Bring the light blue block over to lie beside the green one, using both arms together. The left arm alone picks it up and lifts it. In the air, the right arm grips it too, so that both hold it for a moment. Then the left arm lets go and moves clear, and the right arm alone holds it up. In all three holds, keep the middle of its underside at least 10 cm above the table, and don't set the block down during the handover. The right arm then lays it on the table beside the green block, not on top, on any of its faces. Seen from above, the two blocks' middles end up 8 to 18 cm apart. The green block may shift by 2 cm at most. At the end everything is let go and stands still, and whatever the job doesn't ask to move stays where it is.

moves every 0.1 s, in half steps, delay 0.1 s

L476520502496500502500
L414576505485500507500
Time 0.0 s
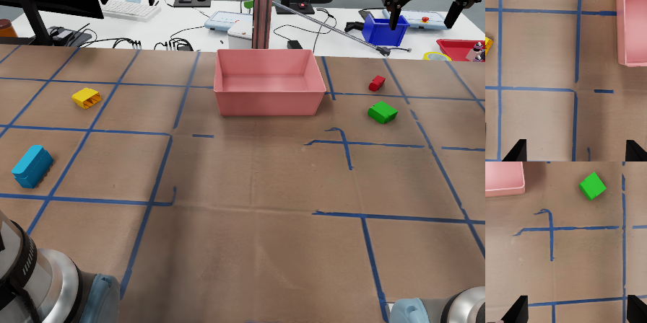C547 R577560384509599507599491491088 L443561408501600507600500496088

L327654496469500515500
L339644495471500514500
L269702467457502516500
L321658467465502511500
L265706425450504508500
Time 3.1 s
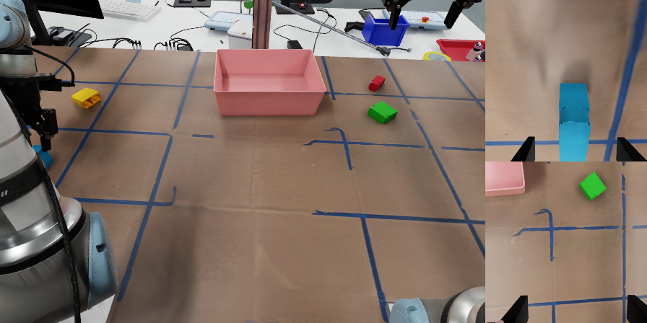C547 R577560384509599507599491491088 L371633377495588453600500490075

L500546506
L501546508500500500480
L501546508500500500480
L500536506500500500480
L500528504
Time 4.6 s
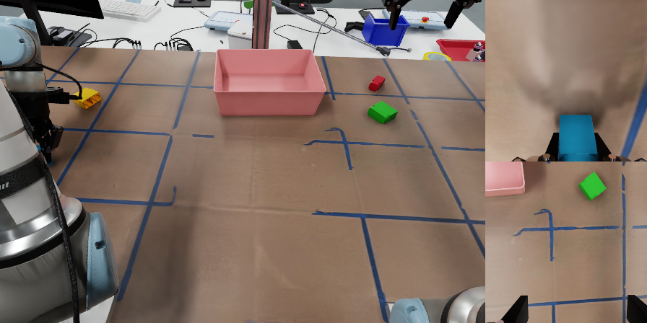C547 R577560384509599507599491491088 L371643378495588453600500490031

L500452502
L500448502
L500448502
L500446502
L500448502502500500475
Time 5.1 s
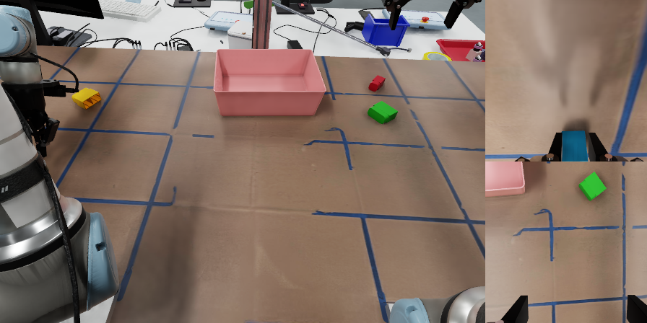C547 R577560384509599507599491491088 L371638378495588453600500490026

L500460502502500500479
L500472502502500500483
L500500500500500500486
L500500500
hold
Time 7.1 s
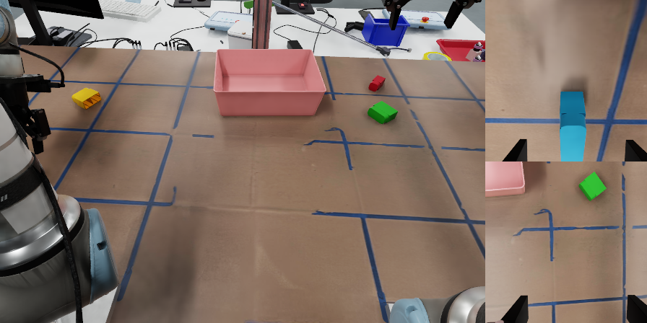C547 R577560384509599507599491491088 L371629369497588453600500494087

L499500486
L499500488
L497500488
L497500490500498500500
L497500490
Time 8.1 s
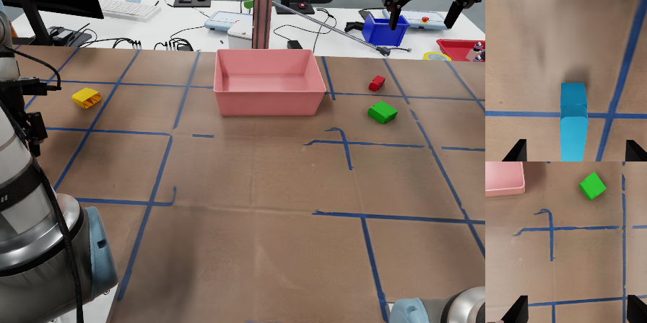C547 R577560384509599507599491491088 L371628366498588452600500496088

L499500492502498500500
L499500492
L499500492
L500500494
L500500496
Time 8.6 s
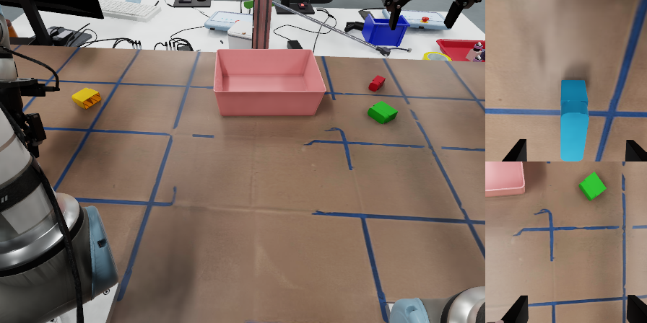C547 R577560384509599507599491491088 L370628365498588453600500496088

hold
hold
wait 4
L500512500500500500487
L500524500500500500487
L500534500500500500487
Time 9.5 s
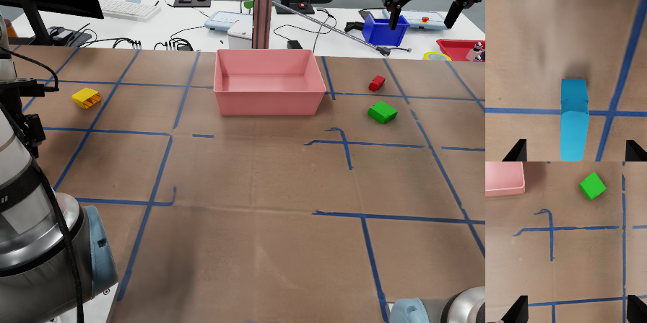C547 R577560384509599507599491491088 L370629364498588453600500496088

L500540500
L500540500498502500494
L500538500
L500536498
L502532498
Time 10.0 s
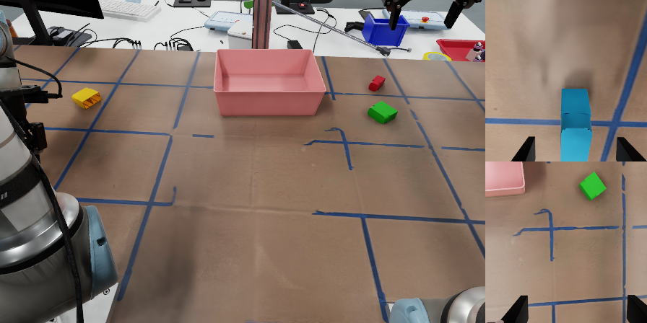C547 R577560384509599507599491491088 L370634365498588453600500496074

L502530498
L502528500
L500524500
L500522500
L500520500
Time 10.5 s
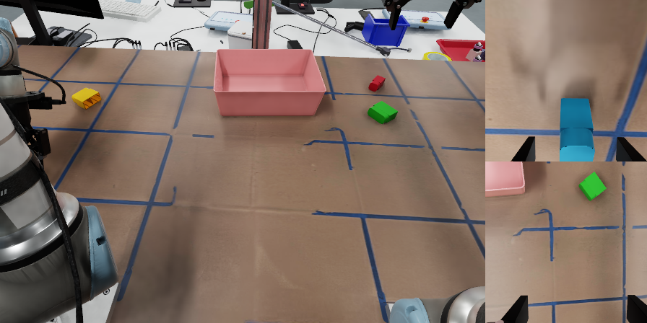C547 R577560384509599507599491491088 L370638365498588453600500496074

L500518498
L500516498500500500480
L500516498500500500480
L500514498500500500480
L500514500
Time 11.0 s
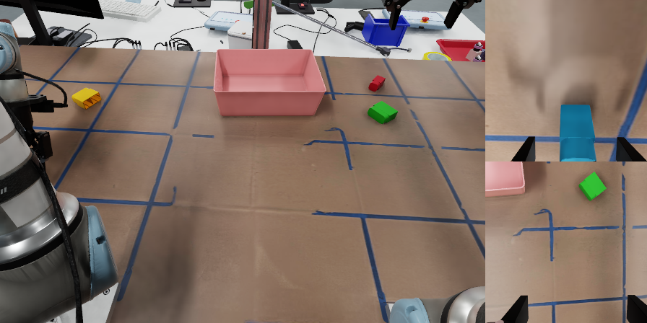C547 R577560384509599507599491491088 L370640365498588453600500496074

L502512500498500500489
L502512500
L502510500
L500510500
L500510500
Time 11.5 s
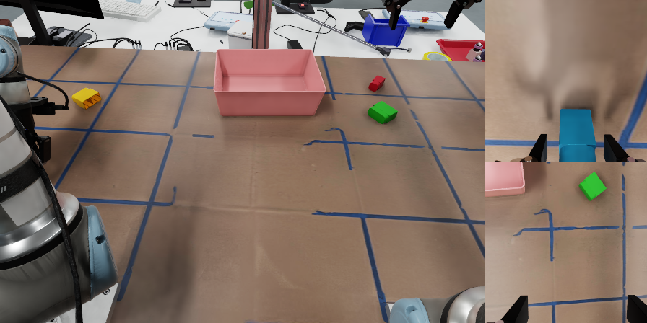C547 R577560384509599507599491491088 L370642364498588453600500496054

L500510500
L500510500
L500510498
L500510498
L500508498
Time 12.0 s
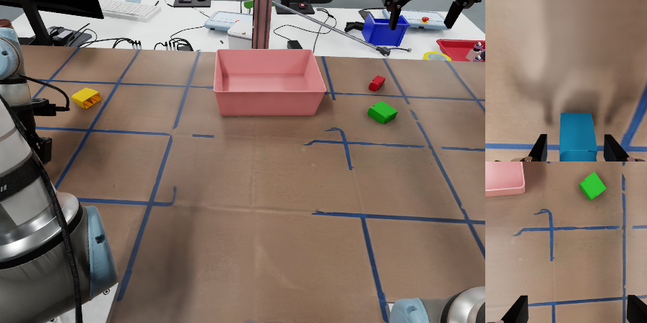C547 R577560384509599507599491491088 L370643365498588453600500496054

L500508498500500500460
L500508500500500500460
L500506500500500500460
L500506500
L502504498500500498460
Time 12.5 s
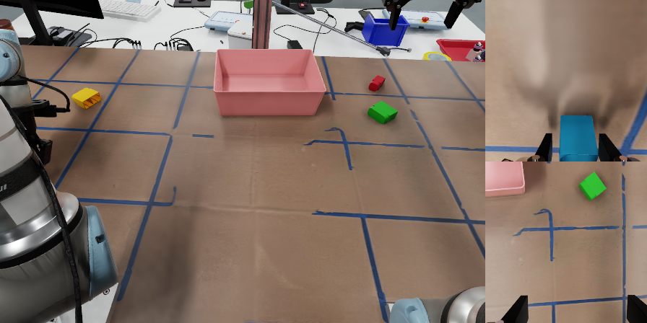C547 R577560384509599507599491491088 L370644365498588453600500496038

L502504498500500498470
L502502498500500498470
L502502498500500500470
hold
hold
hold
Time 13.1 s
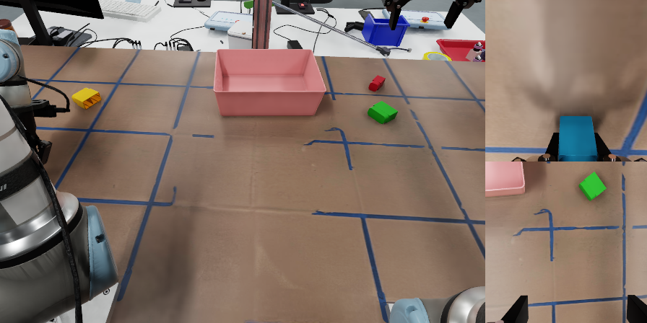C547 R577560384509599507599491491088 L370644365498588453600500496031

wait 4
L502490498
L502478498
L502466498
L500456500
L498452502
L500450502
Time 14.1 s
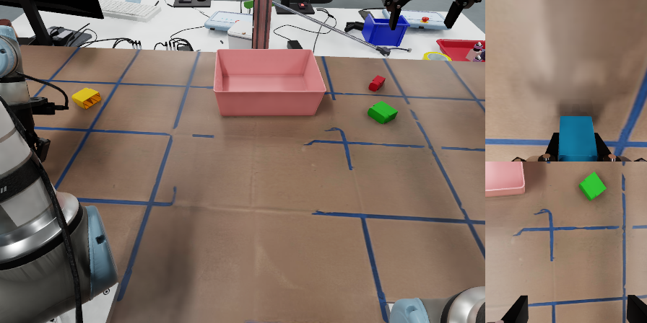C547 R577560384509599507599491491088 L370641364498588453600500496031

L500448502
L500448502
L500458502
L500470502
L500480502
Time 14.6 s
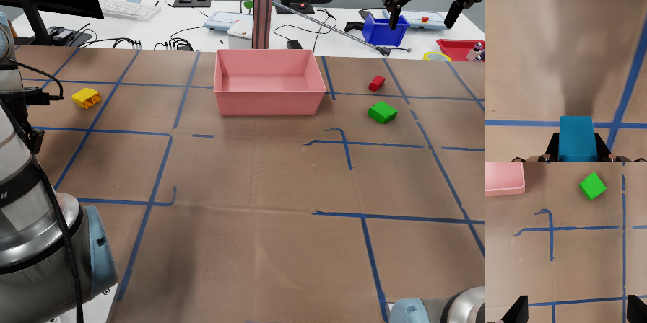C547 R577560384509599507599491491088 L370634364498588453600500496031

L500488502
L500492500
L500496500
hold
hold
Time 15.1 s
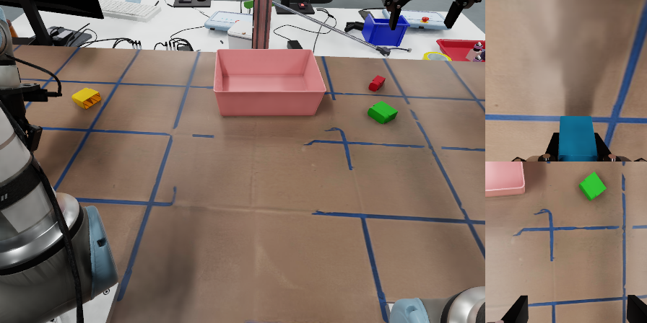C547 R577560384509599507599491491088 L370632364498588453600500496031

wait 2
L500502502
L506502505500498502490
L515502513502494504490
L528500522506488505490
L541500531509482507490
L553500540513478509490
L566498549515472511490
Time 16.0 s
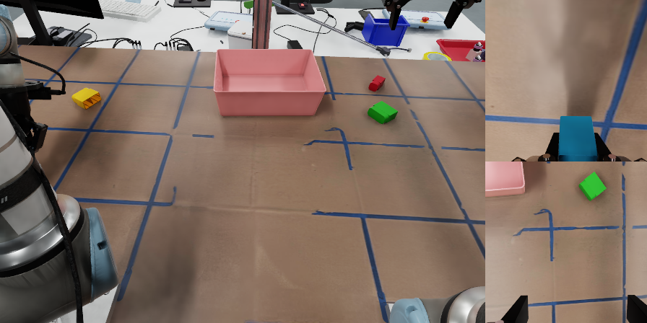C547 R577560384509599507599491491088 L373632366498589455600503500031

L581496556517468513490
L593494563519462512490
L606492566521458512490
L618490569523454512490
L630486570525450510490
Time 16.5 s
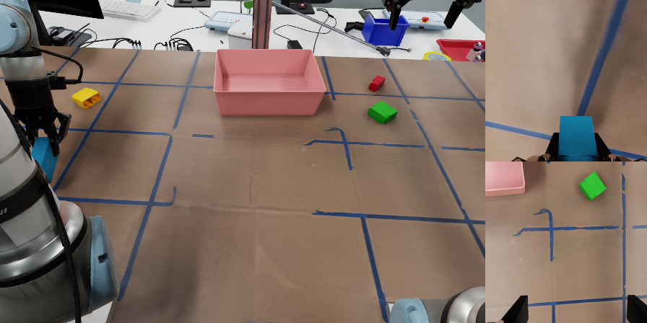C547 R577560384509599507599491491088 L385631375499593463598508518031

L642484569525446508490
L654480568525442506490
L664478563524440502490
L674474560522438500490
L681470553520438496490
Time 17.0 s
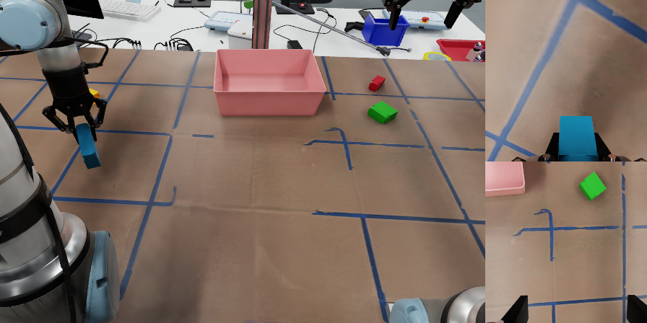C547 R577560384509599507599491491088 L407629385504597475589508546031

L688466547517438493490
L694462538515436491490
L697458530513436487490
L698454520511438485490
L699452510508438481490
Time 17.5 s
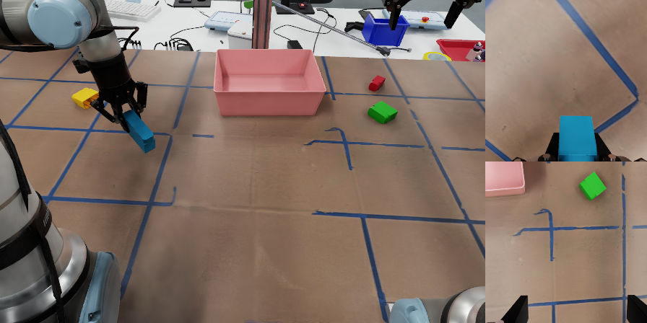C547 R577560384509599507599491491088 L435624392513598487569501572031

L699450500504440480490
L696448492502442478490
L691446482498446476490
L685446475494448476490
L676446467492452477490
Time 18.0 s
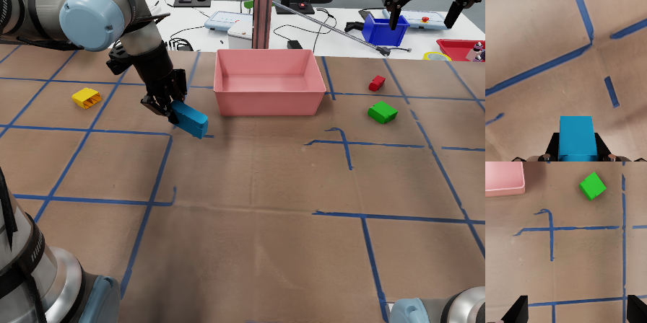C547 R577560384509599507599491491088 L461618392524597495546493589031

L665446462490454477490
L653446457488458477490
L641448456488462477490
L629452455488468479490
L613456457488472481490
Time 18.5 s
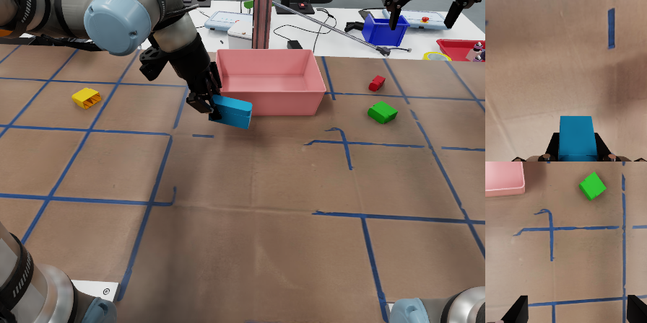C547 R577560384509599507599491491088 L489609386538593498520494598031

L599462460489476485490
L581468463489480487490
L564474469491484489490
L546480478493488493490
L529486486496492494490
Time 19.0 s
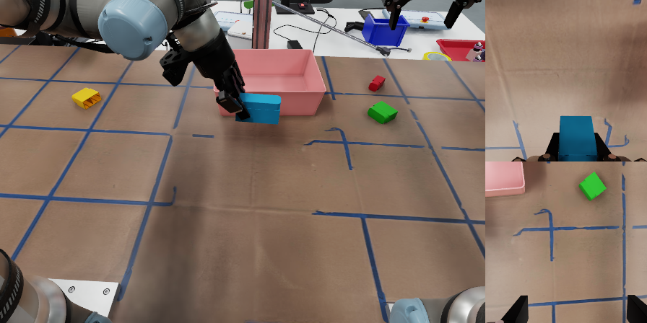C547 R577560384509599507599491491088 L503604381545589498508499600031

L517492493
L508496495
L504498498
hold
hold
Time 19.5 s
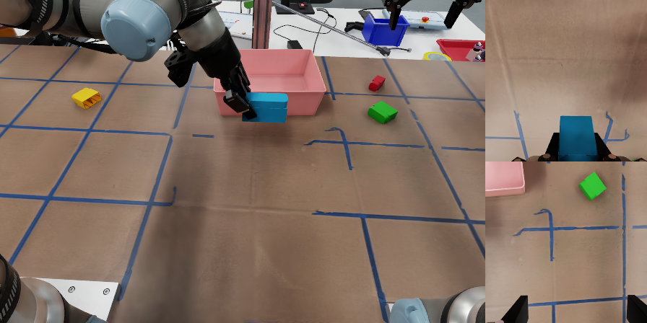C547 R577560384509599507599491490088 L505603379547588498505500600031

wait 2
R498502500
R492506501500506502500
R482514503500514506500
R470522504503524510500
R456532508503532516500
R444540507504542520500
R432548508502550524500
R420554507500558528500
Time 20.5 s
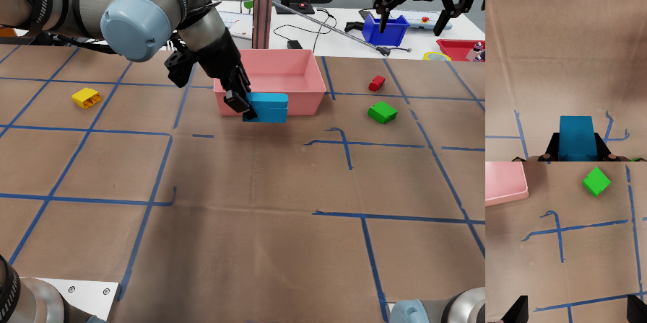C547 R572563384504600507597497477088 L506603379547588498505500600031

R412558505498566530500
R404562504497572532500
R398564502493576535500
R394564499491580537500
R391564495487582537500
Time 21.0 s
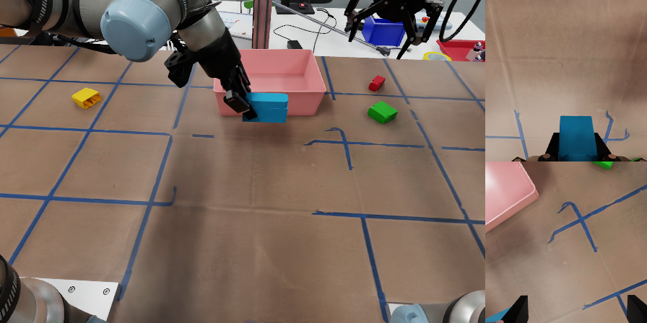C547 R559572385491599507583511446088 L506603379547588498505500600031

R389562493483584538500
R389560489479582538500
R390556485475582538500
R394552483473578536500
R398548480471576535500
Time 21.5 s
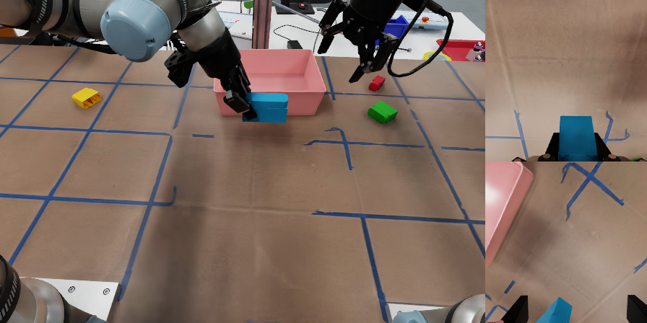C547 R542581384474596506550519415088 L505603379547588498505500600031

R404544478471570533500
R412538477470564531500
R420534476472558526500
R430528478474552524500
R440524481476544520500
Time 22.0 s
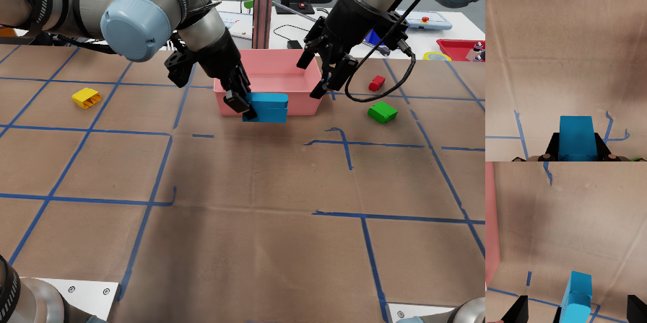C547 R529587381460592504513510401088 L505603379547588498505500600031

R453518484479534516500
R467514489485524511500
R479508492491516507500
R488506495494508504500
R494504497
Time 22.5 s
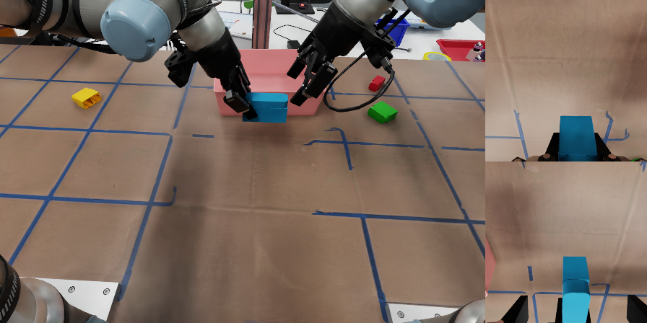C547 R522590379454589503496501400088 L505603379547588498505500600031

R496502498
hold
hold
hold
hold
R496510500500500500487
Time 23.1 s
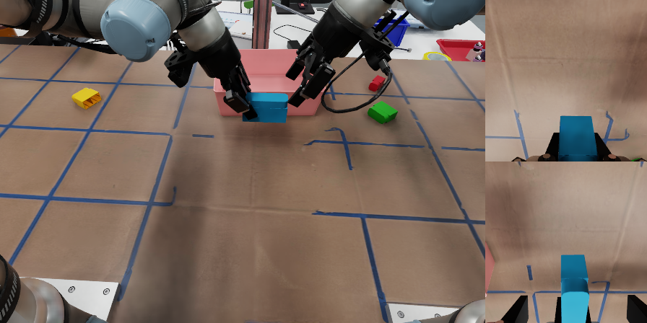C547 R521590379453588502495500400088 L505603379547588498505500600031

R492518501500500500487
R490524501500500500487
R488528501
R488528501
R488526501
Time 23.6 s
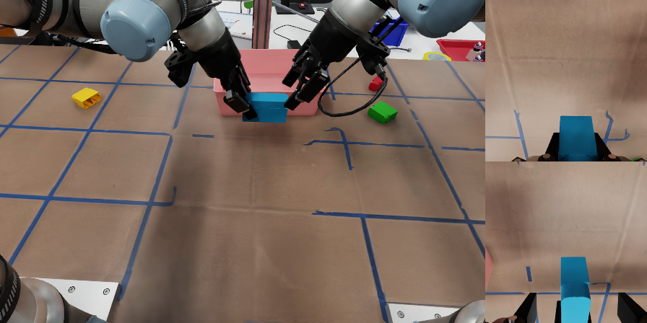C547 R520593379453588502495500400075 L505603379547588498505500600031

R488524503
R490522503
R492520503
R492520501
R494518500
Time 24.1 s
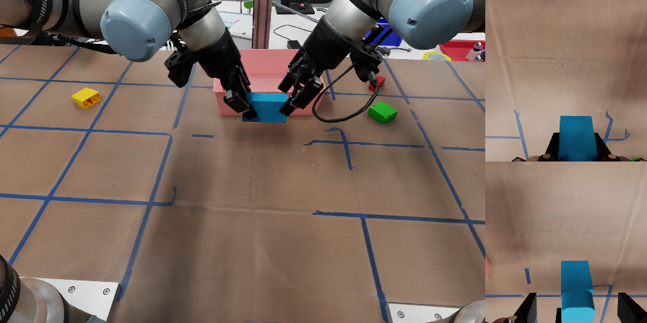C547 R518596379453588502495500400075 L505603379547588498505500600031

R494516500
R496514500500500500480
R496512500500500500480
R496510500500500500480
R496510500
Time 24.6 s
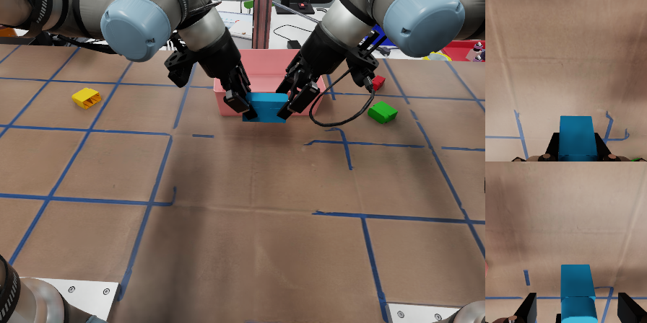C547 R518598379453588502495500400075 L506603379547588498505500600031

R496508500500500500493
R496508500
R496508500
R498508500
R498508500
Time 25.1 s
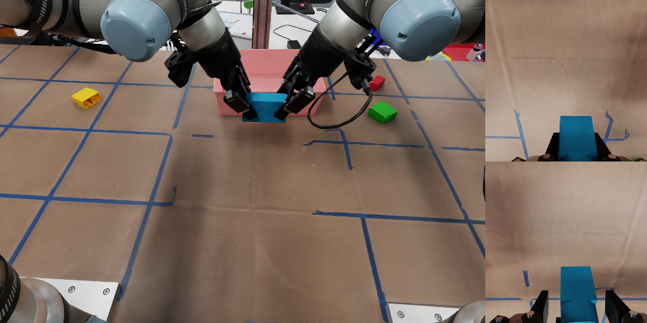C547 R517600379453588502495500400054 L506603379547588498505500600031

R498506502
R498506502
R496506502
R496506500
R498506500500500500460
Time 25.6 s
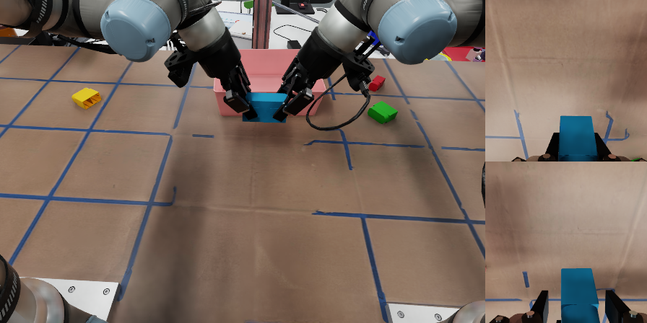C547 R516601379453588502495500400054 L506603379547588498505500600031

R498506500500500500460
R500504500500500500460
hold
R500502500500500500460
R500500500500500500469
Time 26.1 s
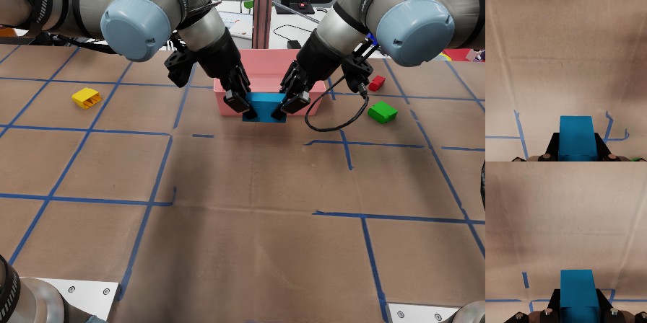C547 R516602379453588502495500400031 L505603379547588498505500600031

R500500500500500500469
R500500500500500500469
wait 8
L500498500500500500540
L500498500500500500540
L498496500500500500540
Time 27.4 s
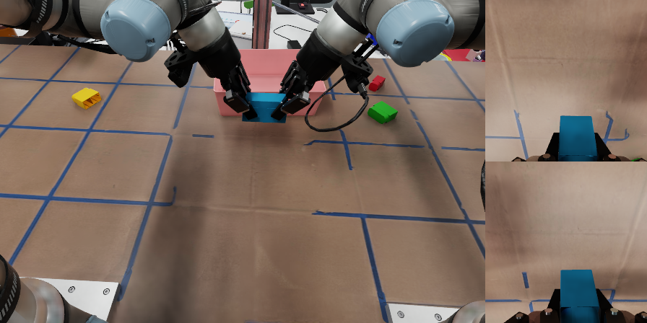C547 R516602379453588502495500400031 L505603379547588498505500600031

L498496500500500500540
L492484501500500500540
L486474503500500500538
L482464503500500500522
L478460504500500500518
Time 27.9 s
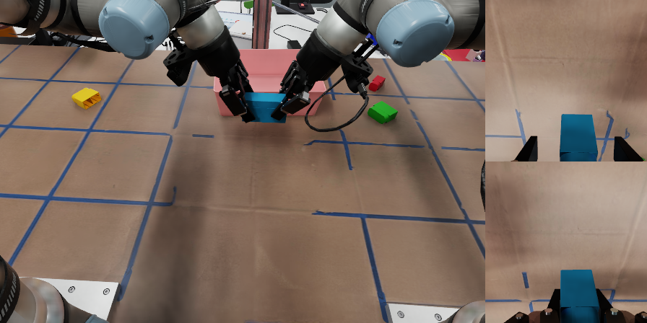C547 R516602379453588502495500400031 L505602379547588497505500600071

L476456504500500500516
L476456502502500500507
L476454502
L476454502
L480462502
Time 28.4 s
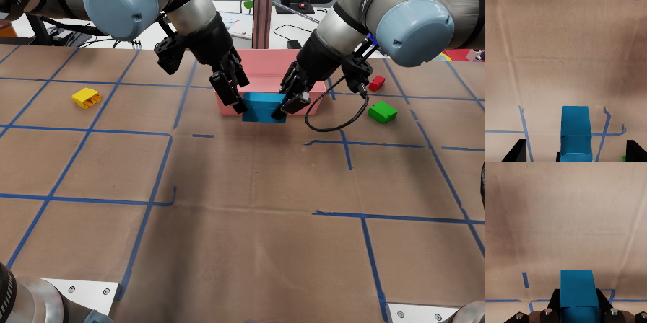C547 R516602379453588502495500400031 L502595379547588497505501600088

L480462504
L478462504
L478458504
L476456502
L476454502
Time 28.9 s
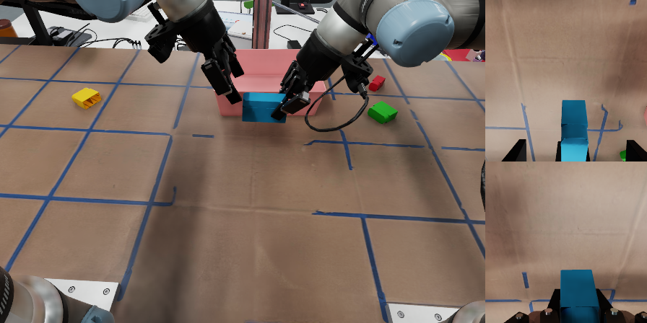C547 R516602379453588502495500400031 L499589380547588497505500600088

L474454502
L474454502
L474454502
L480462502
L486474503
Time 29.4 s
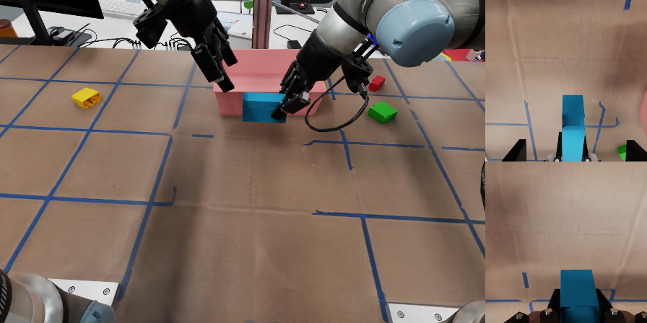C547 R516602379453588502495500400031 L495583380547588497505500600088

L490484503
L494490502
L496494502
L498496500
hold
